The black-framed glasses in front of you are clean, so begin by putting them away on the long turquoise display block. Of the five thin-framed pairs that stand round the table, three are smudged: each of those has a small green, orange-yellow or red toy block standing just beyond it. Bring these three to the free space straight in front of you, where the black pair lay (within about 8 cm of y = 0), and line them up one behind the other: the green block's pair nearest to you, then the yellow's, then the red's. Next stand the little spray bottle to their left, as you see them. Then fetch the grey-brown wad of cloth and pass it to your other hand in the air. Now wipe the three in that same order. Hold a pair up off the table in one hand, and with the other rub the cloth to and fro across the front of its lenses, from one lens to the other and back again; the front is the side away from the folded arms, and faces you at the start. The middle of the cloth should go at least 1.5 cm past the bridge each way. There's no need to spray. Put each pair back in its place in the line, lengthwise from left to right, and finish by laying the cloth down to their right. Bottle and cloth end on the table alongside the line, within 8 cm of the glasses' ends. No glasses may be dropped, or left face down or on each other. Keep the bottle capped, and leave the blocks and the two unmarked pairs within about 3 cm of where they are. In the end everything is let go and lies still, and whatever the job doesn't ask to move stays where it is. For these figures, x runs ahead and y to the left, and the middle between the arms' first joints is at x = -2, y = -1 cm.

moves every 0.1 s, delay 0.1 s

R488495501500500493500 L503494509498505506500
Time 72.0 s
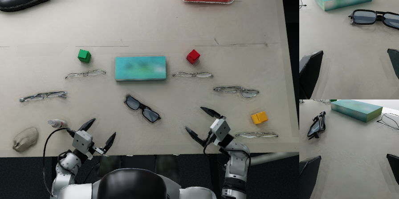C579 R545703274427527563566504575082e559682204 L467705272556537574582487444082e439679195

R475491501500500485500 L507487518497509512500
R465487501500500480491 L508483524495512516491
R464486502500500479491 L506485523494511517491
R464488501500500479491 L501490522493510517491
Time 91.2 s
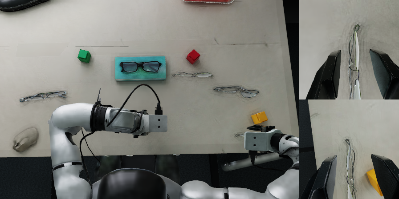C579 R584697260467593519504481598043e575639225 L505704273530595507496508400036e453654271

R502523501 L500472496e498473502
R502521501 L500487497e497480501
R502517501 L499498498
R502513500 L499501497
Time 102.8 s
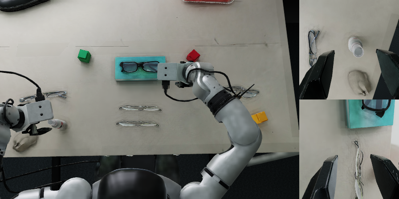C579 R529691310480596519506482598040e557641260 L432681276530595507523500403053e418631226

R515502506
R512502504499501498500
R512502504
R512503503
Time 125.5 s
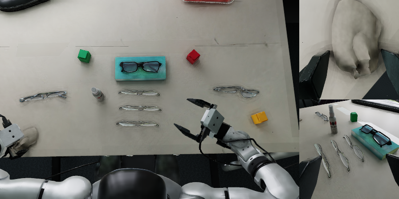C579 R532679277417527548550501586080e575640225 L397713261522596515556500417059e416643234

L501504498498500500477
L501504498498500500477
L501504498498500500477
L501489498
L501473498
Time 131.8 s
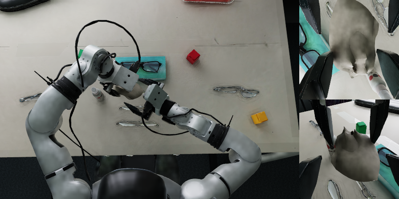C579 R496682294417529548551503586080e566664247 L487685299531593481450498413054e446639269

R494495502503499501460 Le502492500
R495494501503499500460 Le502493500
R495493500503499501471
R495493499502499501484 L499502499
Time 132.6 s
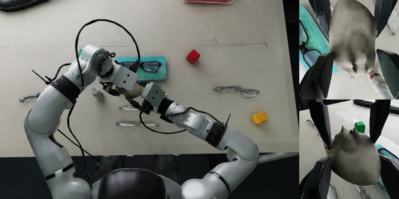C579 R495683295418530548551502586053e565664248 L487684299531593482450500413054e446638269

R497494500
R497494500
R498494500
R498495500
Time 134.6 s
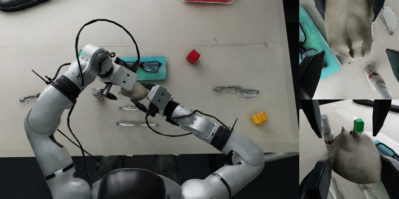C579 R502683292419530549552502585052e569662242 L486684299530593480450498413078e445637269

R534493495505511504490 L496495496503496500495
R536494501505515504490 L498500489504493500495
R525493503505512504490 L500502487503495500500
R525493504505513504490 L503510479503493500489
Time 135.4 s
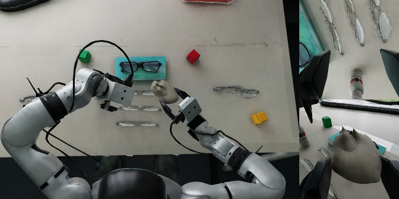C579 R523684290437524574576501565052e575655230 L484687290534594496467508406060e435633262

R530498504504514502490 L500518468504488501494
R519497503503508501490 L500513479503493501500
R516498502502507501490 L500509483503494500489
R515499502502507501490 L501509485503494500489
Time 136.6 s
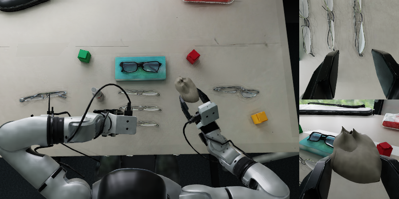C579 R538684290459518589591501542052e576654224 L484696274531594515491518402041e432636260

R504500500 L500503494
L500502496
L500502497
L500502497
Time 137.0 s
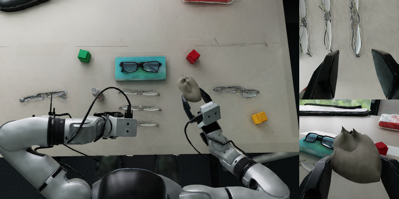C579 R539684290460518590591500541052e576654224 L484697273532594515492519402041e432636260

L499502497
L499501498
hold
hold
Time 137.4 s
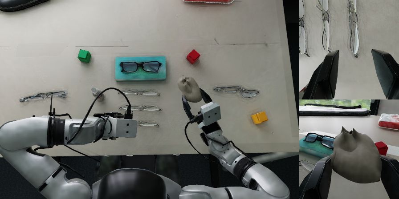C579 R540684290460518590591501541052e576654224 L484697272532594514491518402041e432636260

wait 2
L500510502500498500500
L500520502
L500526504500498500500
L500525506
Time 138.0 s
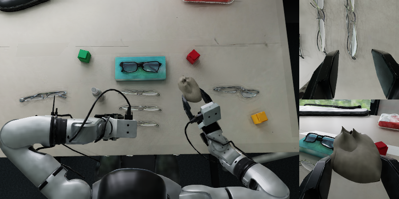C579 R540684290460517590591501541052e576654224 L484701272532594514493517402041e432639261

L500522506
L500520505
L500516504
L501512503
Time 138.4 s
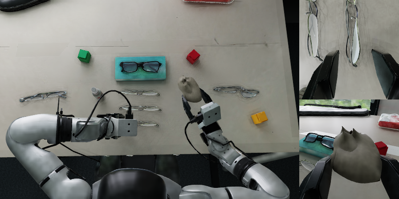C579 R540684290460517590591501541051e576654224 L484709273532594514494517402041e433644262

L500507502501500501460
L500503501501500501460
L500501500500500500475
L500501499499500500494
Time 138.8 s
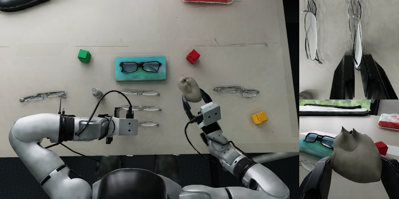C579 R540684290460517590591501541051e576654224 L484711274531594516494518402007e434646263

L500501499499500500494
L500501499500500500494
L500486497
L500471495
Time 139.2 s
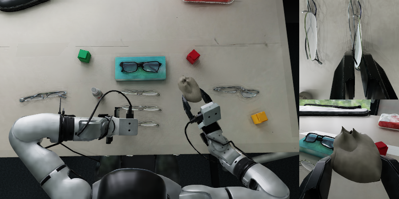C579 R540684290460517590591501541051e576654224 L484711274531594516494519402007e433644263

L501465494
L505466502499497500494
L507467512499493500494
L509474525499489500494
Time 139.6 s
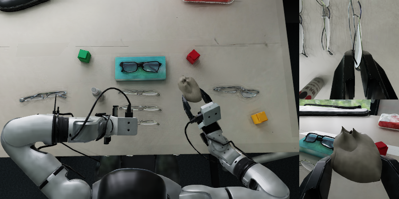C579 R540684290460517590591501541051e576654224 L484700275530594517496519402007e433639262

L510483534500486499494
L510489534500486499494
L510488537501486499494
L511487540502485499494e519503512
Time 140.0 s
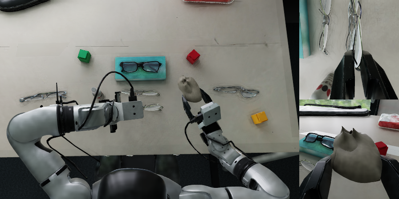C579 R540684290460517590591501541051e576654224 L487695285527594520510518402007e438636265

L510487538502486499494e518503511
L510486539502485499494
L510486542503485499494
L510485541504486499494
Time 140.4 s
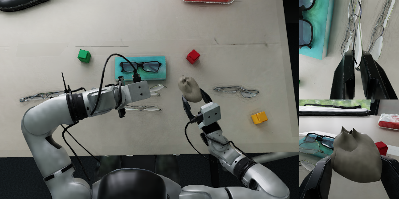C579 R540684290460517590591501541051e576654224 L491693296522594524525518405007e445637269

R487501500 L505488527503491499494
R476502500 L501492514502495499494
R470503499 L500494506
R481505498 L501495504
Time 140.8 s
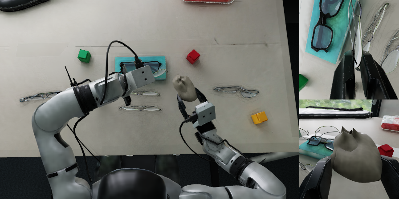C579 R534684291460516590591502540051e575657225 L493691304520594528534520408007e451636270

R485505498 L502495503
R486504499 L502495503
R484503498 L502495503
R486504498 L502496502
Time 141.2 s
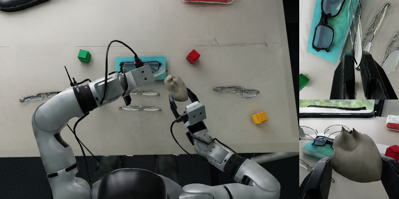C579 R529685291460516590591501540051e574661227 L493690304520594528535520408007e451636270

R488503498 L501497502
R489503498 L501498501
R489502498
R489502498
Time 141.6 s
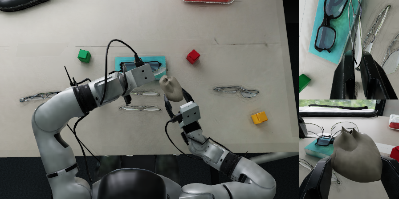C579 R525685291460517590592501540051e573664228 L493690305520594529535521409007e451636270

R491502498
R494502498
R495501498
R496500499
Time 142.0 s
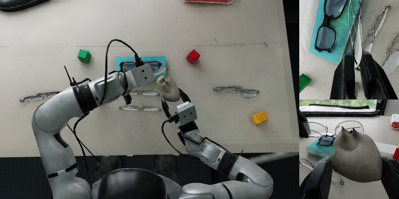C579 R523686291460517590592501540051e572666229 L493689305520594529535521409007e451636270

R496500498
R497500498
R497500498
R498500499
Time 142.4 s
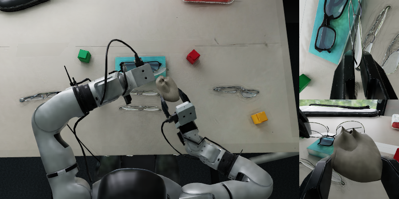C579 R523686291460517590591501541051e572666229 L493689305520594529535521409007e451636270

hold
hold
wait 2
R512510498496500498490
R523521497492500496490
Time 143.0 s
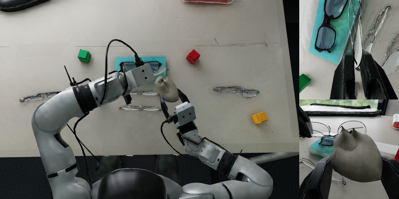C579 R523686290459518590591500541051e573665229 L493689305520594529535521409007e451636270

R530525497490501495490
R530526498489501496490
R530526497489501496490
R529525497490502496490
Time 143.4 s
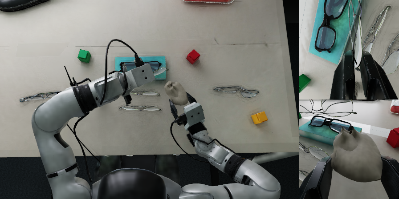C579 R533695289460533586591500542051e574661226 L493689305520594529535521409007e451636270

R523524498493502497490
R516522499495501498490
R513520500497501499490
R509514499
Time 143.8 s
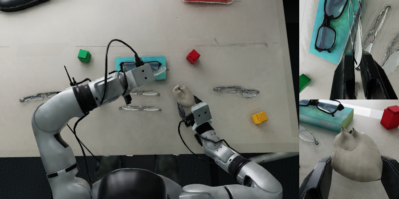C579 R538702288462540583591500542051e575660225 L493689305520594529535521409007e451636270

R506512500
R504510500
R503511500
R504510500
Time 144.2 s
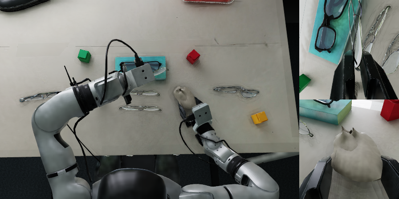C579 R539705288462540583591501541050e574663225 L493689305520594529535521409007e451636270

R503508499
R503507499
R503508499
R503508499
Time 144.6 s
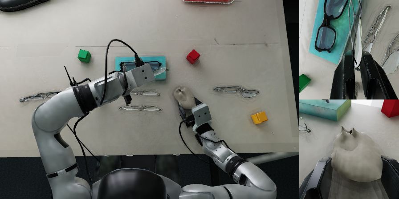C579 R539708288462540583591501541050e573664225 L493689305520594529535521409007e451636270

R503505500499501499523
R503503500499501499523
R502503499499501499515
R502502499
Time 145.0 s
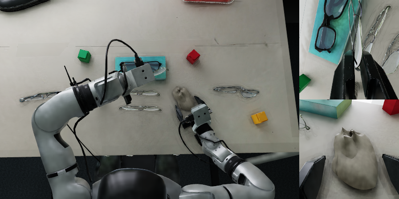C579 R539709288462540583591501541072e573666225 L493689305520594529535521409007e451636270

R502502499
R502502499
hold
hold
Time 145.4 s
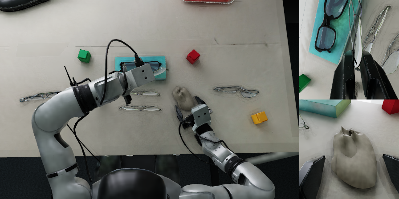C579 R540709288463541583591501541072e573666225 L493689305520594529535521409007e451636270

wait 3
R498499504501501501500
R496498508503502501500
R494497510504502502500
R494497511504502501500
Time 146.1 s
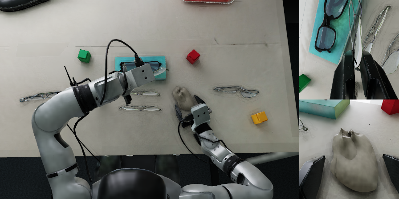C579 R539709289463539585592501539072e572667225 L493689305520594529535521409007e451636270

R497498508503502500464
R499498504502501500464
R500498502501500500479
R500499501500500500483
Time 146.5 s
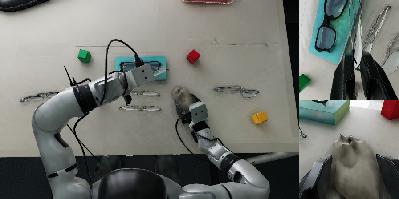C579 R538709291465536586593501538054e572668226 L493689305520594529535521409007e451636270

R500500501500500500483
R500500501500500500483
R499483501
R498467501
R491456501
R485456502
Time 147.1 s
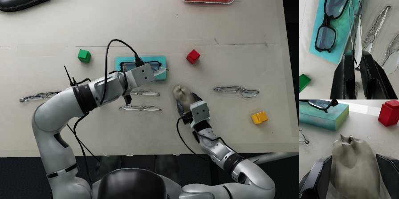C579 R538703291465537586593499538054e573664227 L493689305520594529535521409007e451636270

R476462501502499503490
R470467501503498503490
R464472501503497503490
R461474500503497502490
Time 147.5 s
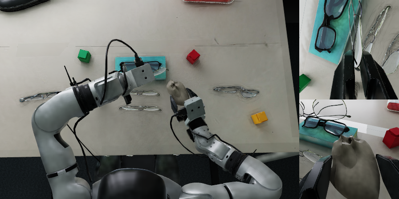C579 R530690292463534587592500539054e574659229 L493689305520594529535521409007e451636270

R474484499
R489493498
hold
R499497500
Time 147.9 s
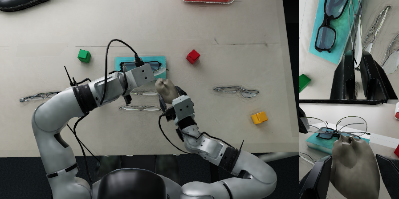C579 R522685292461532586591500541054e573662233 L493689305520594529535521409007e451636270

R499497500
R499497500
R499497501
R499498501
hold
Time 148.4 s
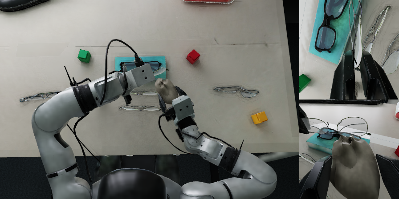C579 R522685292461532586591500541054e573662233 L493689305520594529535521409007e451636270

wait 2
R498499503
R497500505
R497501506
R498502506
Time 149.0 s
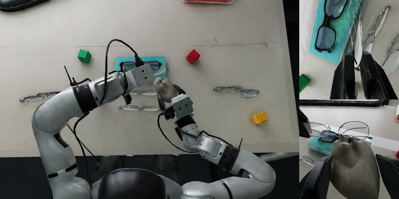C579 R521684293460531587591500542054e572662234 L493689305520594529535521409007e451636270

R498502507
R498503507
R497503507
R500500500500500500490
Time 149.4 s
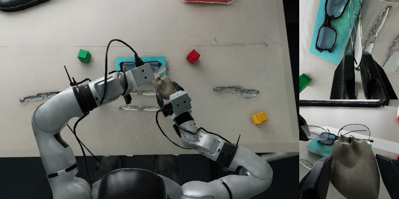C579 R519684296460530587591500541054e572663235 L493689306520593530536522409007e451636270

R500500500 L501501498
L502501498
hold
R486500494
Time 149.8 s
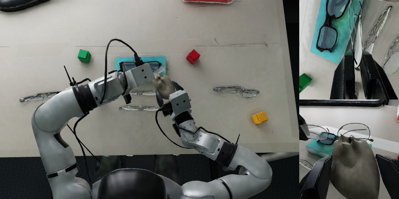C579 R520684296461531587591501541054e571664236 L493689306520593530535522409007e451636270

R473500488
R472501486
R470502484 L502500498
R467502483 L503501498
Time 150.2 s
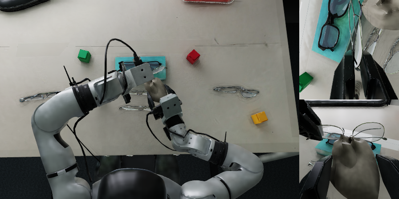C579 R512684293462531587592501540054e568669239 L492689306519593531536523409007e451636270

R470501484 L502501498
R486500491 L501501498
R492500494501497499490
R506499501500496500490
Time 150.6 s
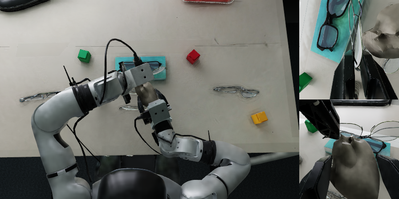C579 R506685290464531588593500538054e563673242 L492689306519593530536522409007e451636270

R519499508500496501490
R524499511
R529498516 L497501500
R533496518 L496501499
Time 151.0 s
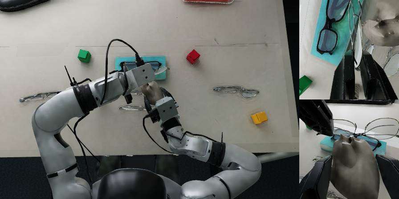C579 R513686292459533585590501543054e569668238 L494689306521593531535522409007e451636270

R532495518 L497501499
R518495511
R507496506
R489497497
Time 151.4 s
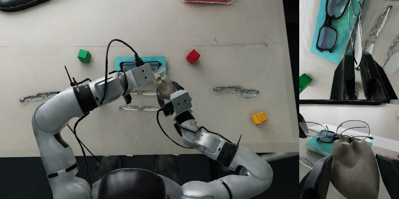C579 R520685296459532586591501542054e571664236 L493689305520593530535522409007e451636270

R475498489
R470498486
R467499483 L503499500
R465500482 L504499500
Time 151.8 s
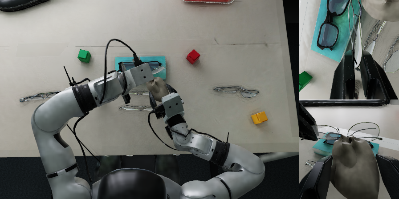C579 R512685293462531587592502539054e567669239 L492689306519593530536522409007e451636270

R466500482e477525510 L503500499
R480499489e486515505 L503500499
R492499494
R506498502501497500490 L502499501
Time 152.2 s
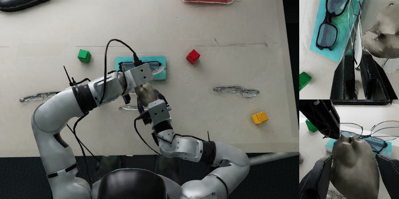C579 R506685290464532588592500538054e563675241 L492690305519594529536521409007e451636270

R516498507501497501490 L502499501
R522498510
R516498509 L497500500
R514496509 L496500500
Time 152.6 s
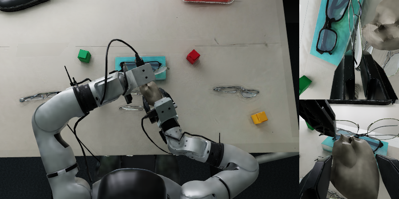C579 R511686292460532586591500542054e567670238 L494689306521593530535522409007e451636270

R514496509 L496500499
R516496510 L497500500
R514496509
R511497507
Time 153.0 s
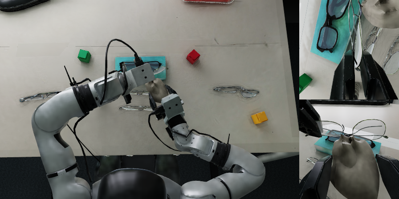C579 R515685294459532586590501543054e570667237 L493689306520593530535522409007e451636270

R511497507
R511497507
R511498506
R510498506
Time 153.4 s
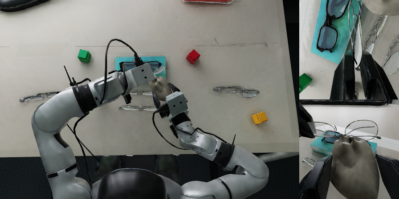C579 R518685295459531586590501543054e571666236 L493689305520593530535522409007e451636270

R507498505
R505498503
R504498502
R504498502
